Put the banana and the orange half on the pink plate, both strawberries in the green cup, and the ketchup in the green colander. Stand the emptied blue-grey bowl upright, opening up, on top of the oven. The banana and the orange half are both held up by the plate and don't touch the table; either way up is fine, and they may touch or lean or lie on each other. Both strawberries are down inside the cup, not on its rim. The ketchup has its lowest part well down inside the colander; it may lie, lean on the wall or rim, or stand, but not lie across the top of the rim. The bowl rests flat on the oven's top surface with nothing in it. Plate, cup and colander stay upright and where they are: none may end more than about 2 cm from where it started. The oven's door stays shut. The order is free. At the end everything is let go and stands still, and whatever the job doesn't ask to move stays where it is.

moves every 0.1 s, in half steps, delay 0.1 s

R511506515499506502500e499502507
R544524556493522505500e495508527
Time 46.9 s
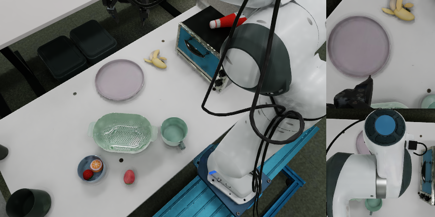C563 R465647412503600504599498484083e541567320

R598552616488546508500e490518557
R663580676482572511500e487530592
R629566647487558510500e486528580
R669576671488572511500e484540599
R716580685492586509500e488550613
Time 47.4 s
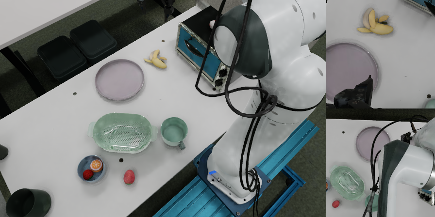C563 R493659435499600495587498451083e542570329

R667556643495568506500e490542589
R729560654499576502500e499552599
R771558648501584498500e507560603
R706538613504566498500e505550580
R739536602507568492500e511554583
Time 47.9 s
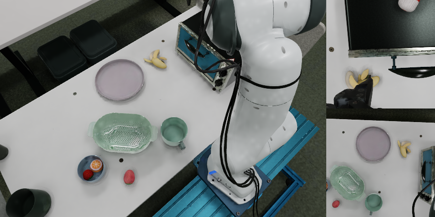C563 R542673460494600494551498414083e543577345

R738524585509566489500e513554574
R733514573510562488500e514554570
R682504555509546489500e512546557
R601498542507528492500e506532539
R531496534504514495500
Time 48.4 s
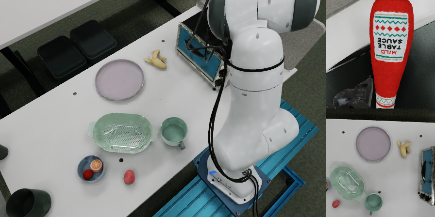C563 R583677468499600499519499402083e546584355

R495492530504506498500
R488492526
R492492522
R494492519
R498494514
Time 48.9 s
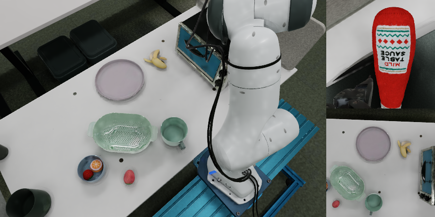C563 R582677470500600500518500402083e546586356

R502498510
R505500504
R506500500
R504500498
hold
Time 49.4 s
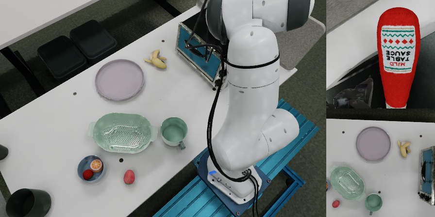C563 R582676472500600501517501401083e546586357

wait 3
R504516501
R510530506500502500500
R512554508
R511574509
R506586508
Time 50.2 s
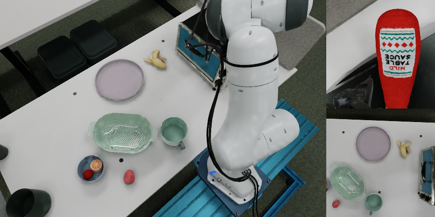C563 R584680472499600500515500401083e546588359

R502590504
R499578502
R497562497
R497546497503496503500
R495536496503494503500
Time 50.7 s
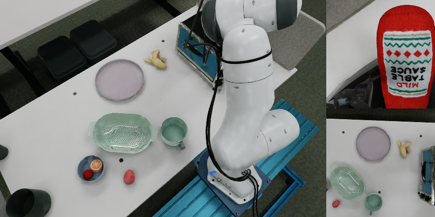C563 R585695473501600499513499401083e544593363

R495524496503494503500
R495516496503494503500
R495510496504496501500
R495508496504496501500
R495506496504496501500
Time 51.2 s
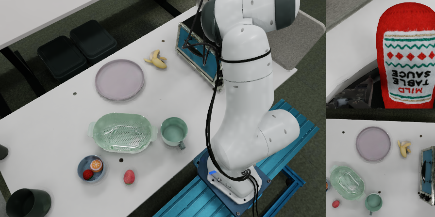C563 R585697473501600499514499401083e544593364

R494506495503496503500
R494504492503496503460
R492500491503496503460
R491496492500498503460
R491492492500498503460
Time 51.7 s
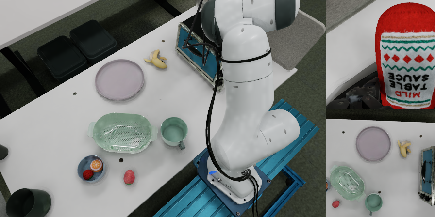C563 R585698474501600501515500401061e544593363

R491494492500500503460
R495496496500500500460
R500498497500500500460
hold
R503500503
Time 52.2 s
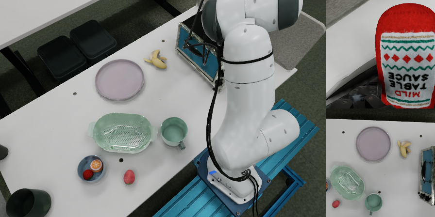C563 R584698472499600500516501401061e544592362

R503498503
R503498503
R504488501
R504478501
R504462501
R506448500
R505444497
R507444495
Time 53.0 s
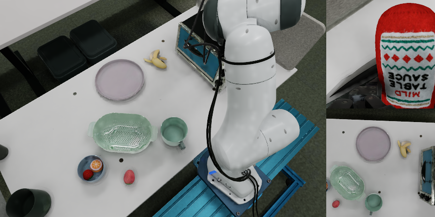C563 R583694473498600503516503401061e545590361

R508458494494500495490
R510474495494500495490
R512488495492500493490
R512494495492502493490
R512496495492502493490
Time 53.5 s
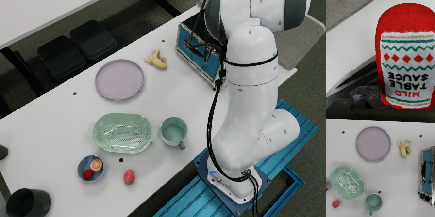C563 R582688473497600503516504401061e546588359

R514494496494502492490
R513496500495502493490
R510498503497502495490
R506504505
R506508505
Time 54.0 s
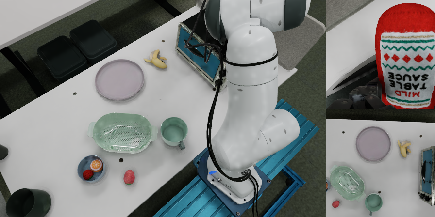C563 R583687472499600501516501401061e545589360

R505508504
R503506503
hold
hold
R498496499
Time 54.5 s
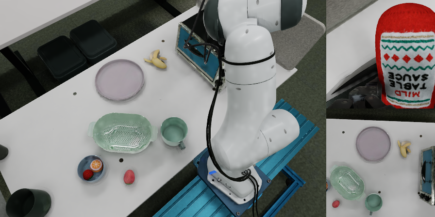C563 R584688473501600500516500401061e545589360

R498496499
hold
R497498497
R496498499
R496498499
R497498497
R497498497
R480498483500492503490
R463498466500482503490
R445496448500472503490
R432496429500464503490
R429496420503460503490
R427498416505460504490
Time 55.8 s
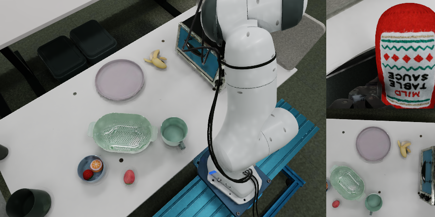C563 R577687468502600499527498404061e543586356

R427500414503458505490
R425502412503458505490
R427502414503458505490
R427500416505458507490
R426500418505458507490
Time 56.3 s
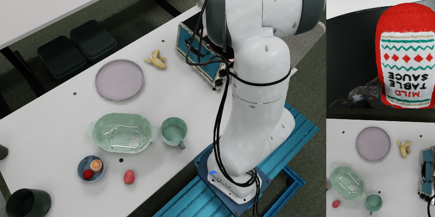C563 R563687454502600498551497414061e542576342

R424500419505456507490
R424500419505456507490
R423498421505456507490
R422498422505456507490
R419498423506456508490
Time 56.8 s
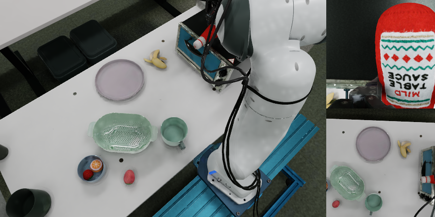C563 R552687443502600497568496427061e546570332

R417496424506456508490
R417496424506456508490
R420494424508456507490
R420494424508456507490
R420496424506456508490
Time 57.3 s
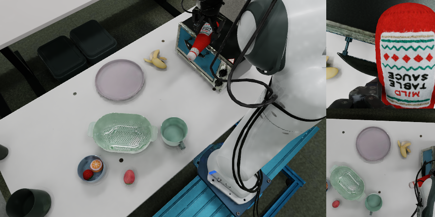C563 R538686429503600497585496447061e554566321

R419496425506454508490
R422494428506454508490
R422494428505456507490
R423494427506456505490
R423494427506456505490
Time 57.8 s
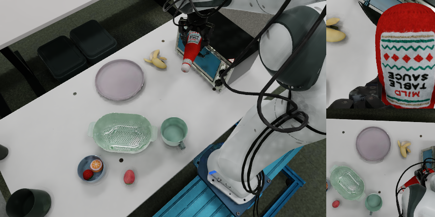C563 R524686417502600497595497469061e560565314

R425496425505456507490
R425496425505456507490
R429496426505456507490
R429494426505456507490
R429494426505456507490
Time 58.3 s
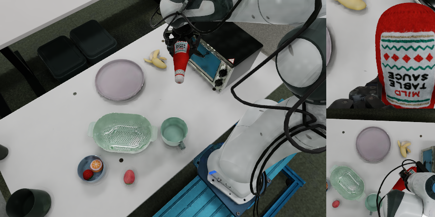C563 R512686405502600497599498490061e563564309

R429494426506456505490
R430496425506454505490
R430496425506454505490
R432496426503456505490
R432496429503456505490
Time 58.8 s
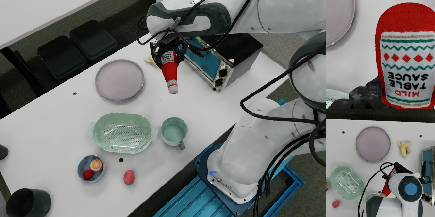C563 R497686391502600498598499517061e565564306

R432496429503456505490
R432496426503456505490
R430496425503456505490
R432496423502458507490
R432496423502458507490
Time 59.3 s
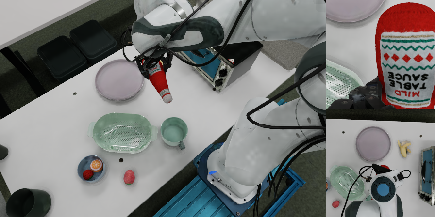C563 R486686381503600499592498539061e565564306

R429496423499458507490
R427496422499458507490
R426498421498458509490
R424502422498458509490
R423506424496456507490
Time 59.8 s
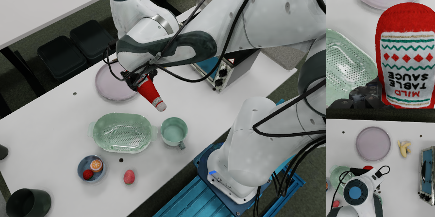C563 R474685369503600500580498560061e563564306

R422518428498456506490
R422530431498454506490
R423548437498454506490
R426560442496454505490
R434574448497454503490
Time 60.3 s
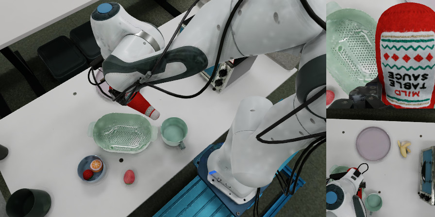C563 R461689355501600501559499581061e558564307

R440582454497456503490
R444590458497456503490
R450594460497458503490
R453596463497460503490
R456596462496460502490
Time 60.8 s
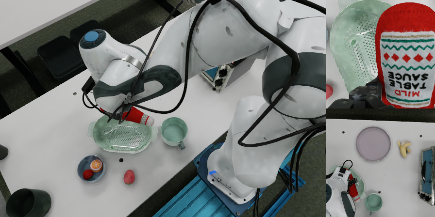C563 R453703348501600501536499593061e545565309

R459596462496460502490
R459596465497460503490
R461596469496464505490
R464594472496466505490
R470592480497476503490
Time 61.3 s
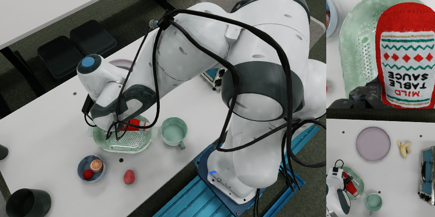C563 R448720343501600500513500599061e531568310

R473588485497486503490
R476584488497492503490
R478578492497494503490
R481562494499496504490
R481554497
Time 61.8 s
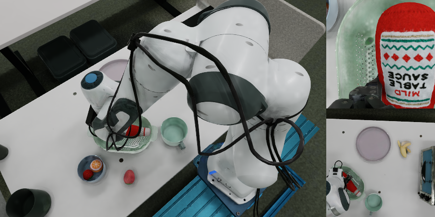C563 R447734341502600500508499600061e520572310

R483546496
R483538496496498505490
R484534497496498505490
R486532498496496505490
R486530501498496506490
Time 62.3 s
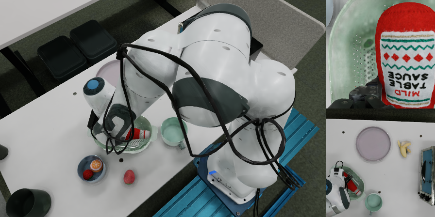C563 R446739341502600500509500600061e515575311

R487530500
R487530497
R487526497
R487520497
R487516497
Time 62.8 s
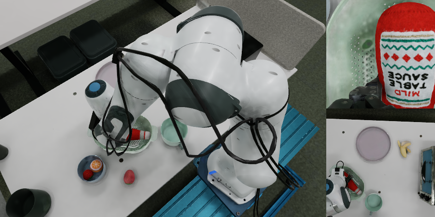C563 R446743341502600500508499600061e512577312

R489512498
R489510498
R492510501497498503520
R494508500499500502520
R497504500500500500520
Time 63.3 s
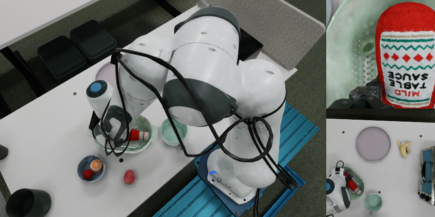C563 R445744341500600499507501600067e511578312

R498502499500500500513
R500498497
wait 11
R501474498
R501448498
R497408492501496498500
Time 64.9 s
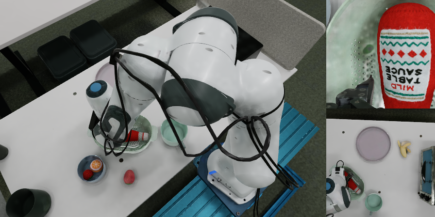C563 R444743341500600499507501600080e512577312

R495374485503492497500
R483372467507480492480
R472382453510470488480
R466412442514462483481
R457438440516460482500
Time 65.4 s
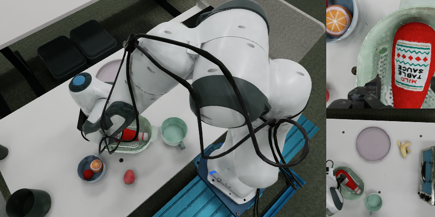C563 R439723333503600501492500600060e521572308

R469466460513470485500
R465484467513470485500
R461496472516466482500
R455512467515458479500
R446524459515454476500
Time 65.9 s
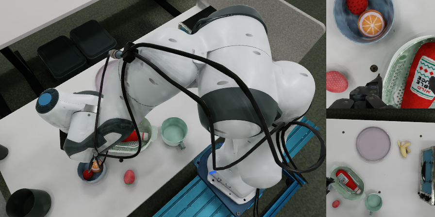C563 R433717322510599507471497596060e520572304

R443544459514454475500
R442554466514456475500
R454548487511468481500
R457548495510472485500
R465542501509476487500
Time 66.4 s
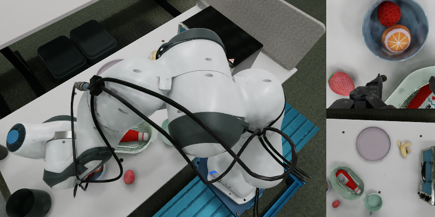C563 R425724310520597514446498584060e507580300

R469534502509478487500
R472528502509480489500
R473526503511484491500
R476522506509486492500
R479520509509488492500
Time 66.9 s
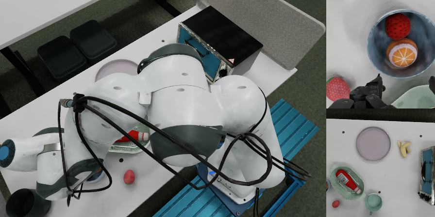C563 R421730306523596517438501578060e500586298

R482518511508488494500
R484518513508488494500
R484518513508488494500
R485514514508490494500
R487510515510492495500
